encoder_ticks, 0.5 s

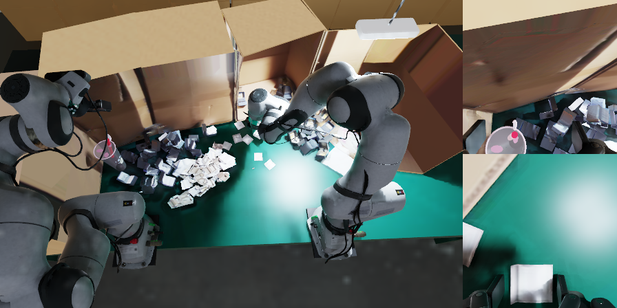R joints 4 26 26 -132 -39 152 99, 451 -144 9, 10 -9 -99, -59 -80 1, 59. L joints 4 -63 8 -159 2 123 6, 350 470 394, 47 -2 -88, 3 -100 4, 89. Camera -219 4 1156, 44 -1 -90, -4 -100 -1
2092,2343,2340,551,1600,3781,3171,59,2093,1335,2141,242,2075,3450,2114,89

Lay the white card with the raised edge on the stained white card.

2090,2334,2341,543,1589,3786,3182,59,2093,1335,2141,242,2075,3450,2114,89
